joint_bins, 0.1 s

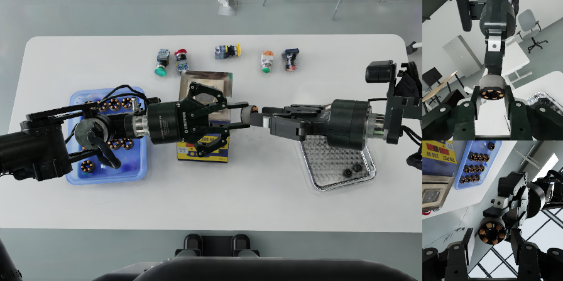R joints 96 -64 -15 111 -42 22 15, 329 -71 349, 25 87 -43, -51 49 71, 46. L joints -78 36 14 -94 -50 -41 3, 337 -37 333, 12 -99 0, -84 -10 -54, 33. Camera 135 1 859, 28 3 -96, 2 -100 -3

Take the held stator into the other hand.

131 128 129 122 127 140 131 134 128 128 128 128 128 128 128 64
